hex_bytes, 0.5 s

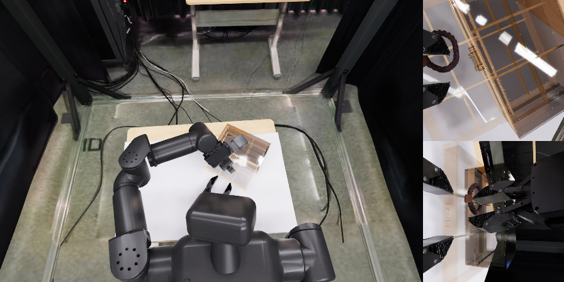R 52 1139 384, 47 21 86, 87 1 -48, 32. L 78 1119 448, 25 95 17, 58 -1 -81, 7. Camera 1206, 0 89 46, 100 0 0

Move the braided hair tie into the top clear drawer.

8007FC7FF800800800FFB8266F35518087E9801FFF
